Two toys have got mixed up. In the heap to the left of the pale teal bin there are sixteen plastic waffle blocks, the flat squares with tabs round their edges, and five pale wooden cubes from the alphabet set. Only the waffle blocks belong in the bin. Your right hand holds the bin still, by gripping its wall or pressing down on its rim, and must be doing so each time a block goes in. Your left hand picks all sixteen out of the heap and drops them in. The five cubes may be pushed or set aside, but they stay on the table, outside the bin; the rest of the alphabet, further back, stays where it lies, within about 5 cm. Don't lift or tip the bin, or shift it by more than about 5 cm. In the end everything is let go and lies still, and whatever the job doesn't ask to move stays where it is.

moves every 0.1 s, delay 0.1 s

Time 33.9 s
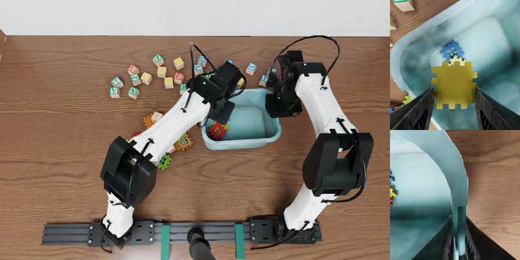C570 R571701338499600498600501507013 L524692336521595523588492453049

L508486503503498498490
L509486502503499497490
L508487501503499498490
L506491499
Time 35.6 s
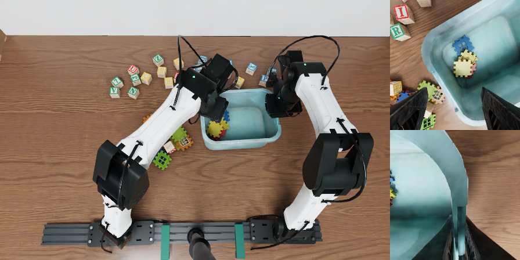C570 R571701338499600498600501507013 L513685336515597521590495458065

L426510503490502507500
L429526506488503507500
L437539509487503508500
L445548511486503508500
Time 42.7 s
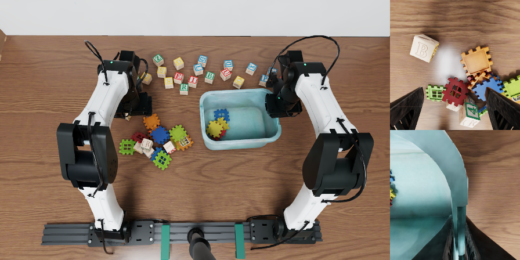C570 R571701338499600498600501507013 L457706337499600494599502514075

L541488480504442500500
L539489481504449500500
L537490482504457500500
L525490488504471499500
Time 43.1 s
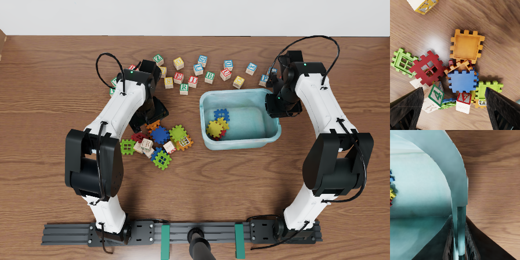C570 R571701338499600498600501507013 L469706330499600494580504559075

L515489494503481499500
L507488499503489499500
L506488500503494498500
L507488500503497498500
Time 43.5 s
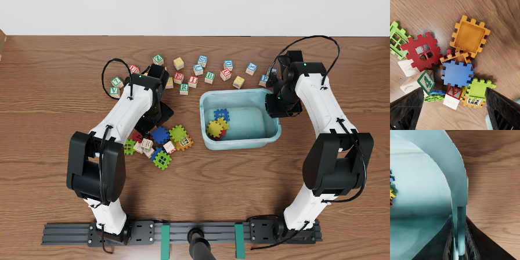C570 R571701338499600498600501507013 L472706328499600495568505573075

L507488500503498498500
L506489500503499499500
L505493500
L503496501
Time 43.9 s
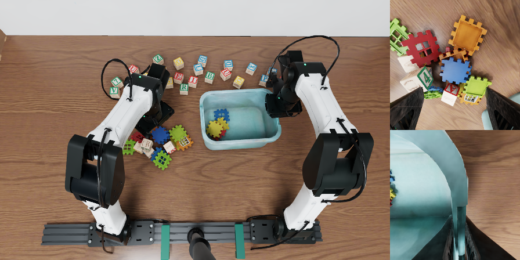C570 R571701338499600498600501507013 L473704328500600497566502575075

L501498501
hold
L501499502
L501499502
hold
L501499502
hold
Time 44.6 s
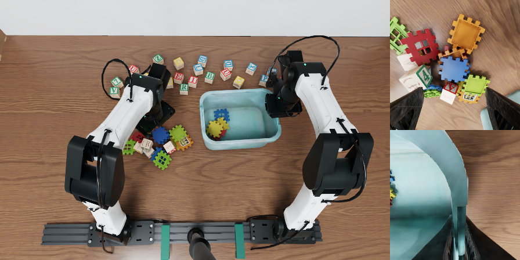C570 R571701338499600498600501507013 L474703328500600498566502575075

hold
hold
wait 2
L500513497500512500494
L500526495500524500494
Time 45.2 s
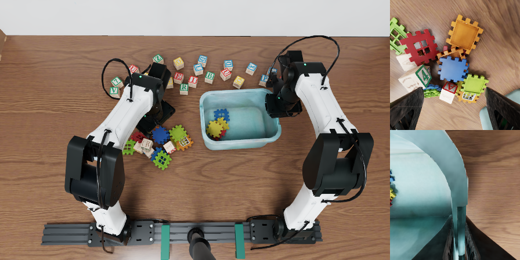C570 R571701338499600498600501507013 L474703329500600499567501575074

L498536491498522501500
L496538488496515501500
L497533490496508501500
L496531490495504502500
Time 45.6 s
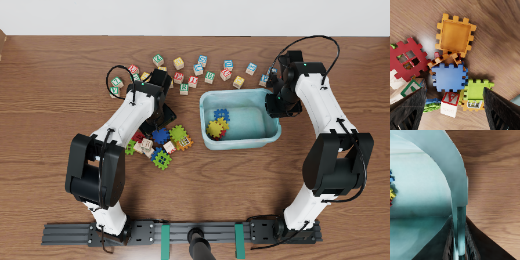C570 R571701338499600498600501507013 L474710330501600502578497562070

L496528489494502502500
L496526489494502502500
L496522489495501502500
L496520490495501501500
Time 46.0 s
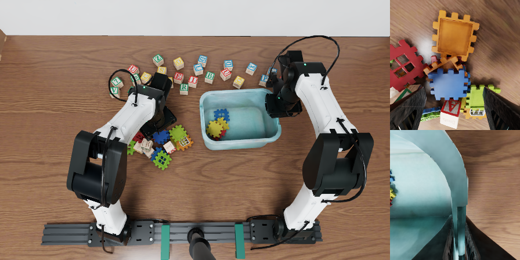C570 R571701338499600498600501507013 L474714329501600502579498561070

L496518490495501502500
L497516490495501502500
L496516490495501502500
L496516490495501502500
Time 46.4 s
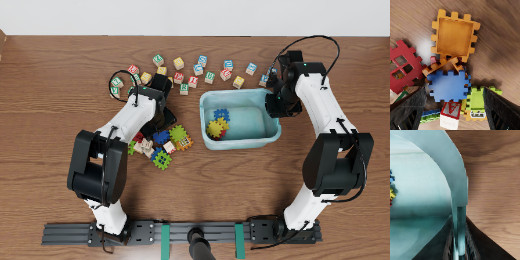C570 R571701338499600498600501507013 L474715329501600502579498561070

L496516490495501502500
L497513491495501501500
L498507495
L499502499
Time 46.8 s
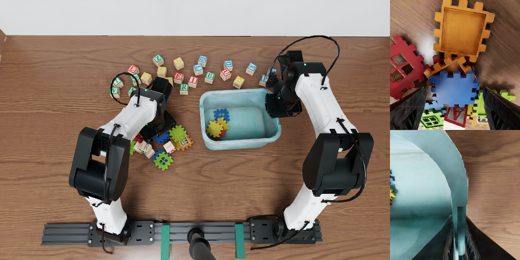C570 R571701338499600498600501507013 L474719327500600498580501560070

hold
hold
L500501500500500500467
L500502500500499500467
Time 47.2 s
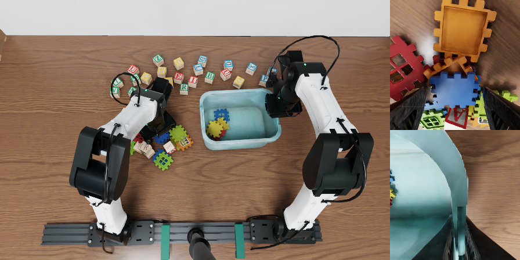C570 R571701338499600498600501507013 L474719327500600498580502560062

L500501500500499500484
L500500500500499500489
L500484500501501500489
L500467500501502499489
L508443504507509497490
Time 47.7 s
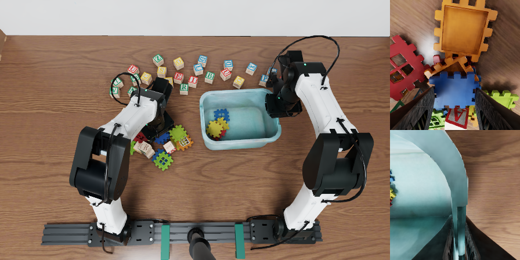C570 R571701338499600498600501507013 L473719325499600495581504559049

L518421514515517493490
L535412517521523490490
L548416514521526490490
L560431510518527490490
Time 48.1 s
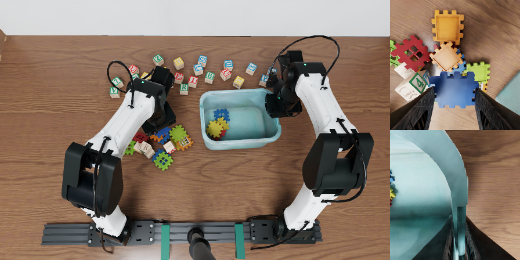C570 R571701338499600498600501507013 L479699327503600505589495546049

L566441508517526491490
L572458507516524491490
L576474506514522492490
L573495505508514495490
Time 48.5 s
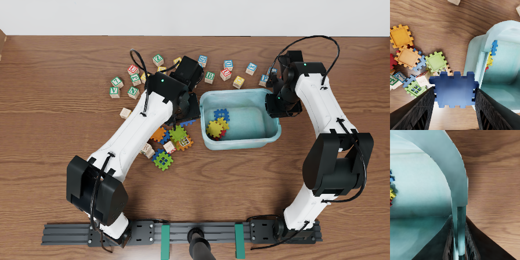C570 R571701338499600498600501507013 L501684330516597519597481517049

L568508506504507498490
L553510506502501498490
L542508507503498498490
L523498508504496498490
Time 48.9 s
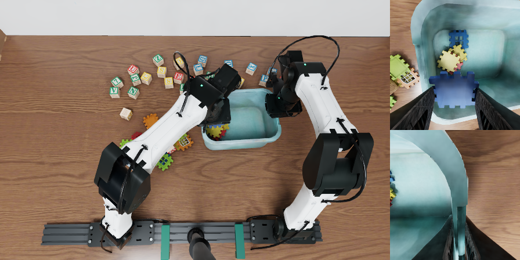C570 R571701338499600498600501507013 L522690330520596518598479504049

L512491509504496498490
L505487508504496498490
L504487508504497498490
L503489507504498498490
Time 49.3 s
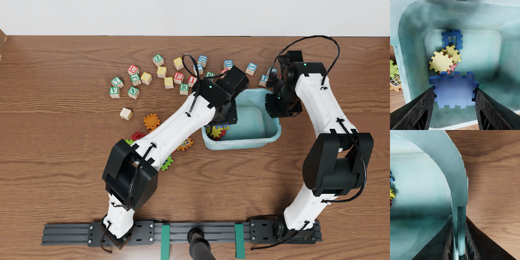C570 R571701338499600498600501507013 L526691330520596518598479505049

L503489506504498499490
L502491505503498499490
L502493504
L501497501
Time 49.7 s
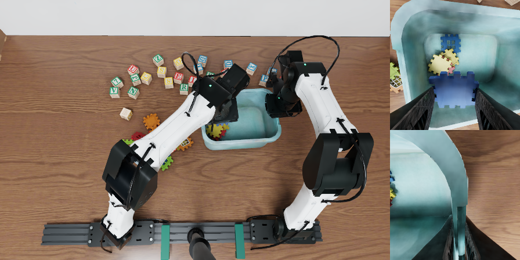C570 R571701338499600498600501507013 L526689332521595521597477506049

hold
hold
hold
L491495498500500500521
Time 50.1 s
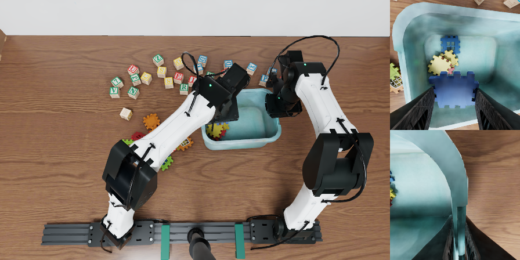C570 R571701338499600498600501507013 L527688332521595522597477506049

L482491498500500500521
L460485496499505502514
L440480493497510505500
L423483493496516506500
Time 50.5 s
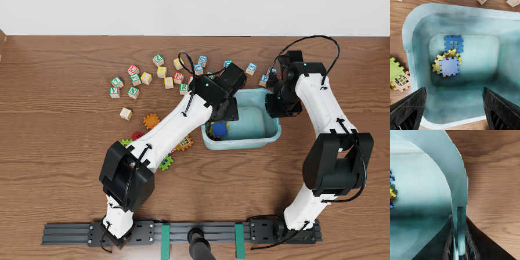C570 R571701338499600498600501507013 L521687332519596520598480505069

L420490493495521507500
L420507488493526509500
L423520486493528509500
L426530483492530509500
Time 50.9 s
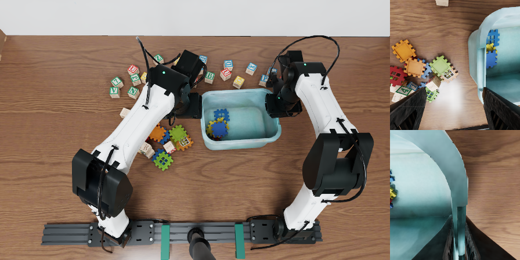C570 R571701338499600498600501507013 L494685331511599513599490493069

L428534482492530509500
L433533483493529508500
L436532486495528507500
L447525488497522505500
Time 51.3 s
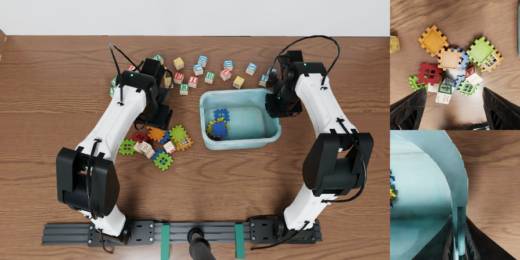C570 R571701338499600498600501507013 L471697327504600500596497471069

L457519489498517504500
L475509491500512502500
L487502493500508500500
L494498494501505499500
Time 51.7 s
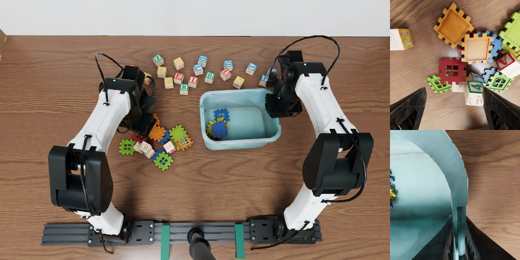C570 R571701338499600498600501507013 L459703325499600497591499458069

L495498494
L495498494
L496499494
L497499495
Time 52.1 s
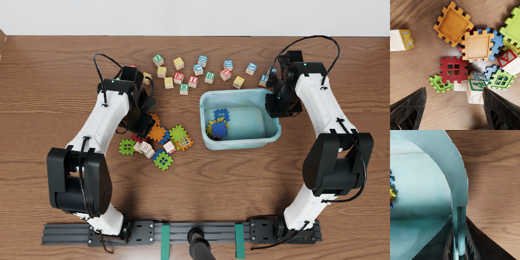C570 R571701338499600498600501507013 L458703325499600498589500455069

L499500497
hold
hold
hold
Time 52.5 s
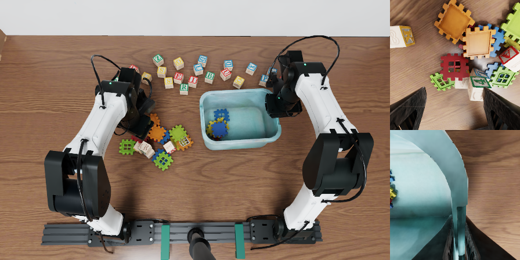C570 R571701338499600498600501507013 L457703324499600498589500454069

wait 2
L518503506500496501500
L535506513501493502500
L544508517501491503500
L544509520501489503500
L527513514500490502500
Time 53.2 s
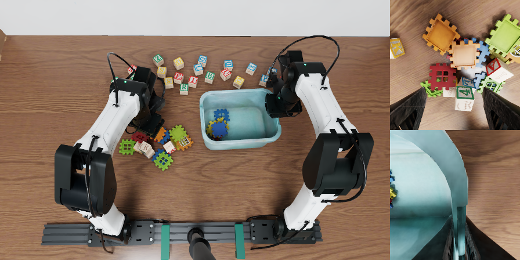C570 R571701338499600498600501507013 L467704326499600499590500457069

L513516510500492502500
L504522506500495502500
L502529503499497503500
L500534497496498503500
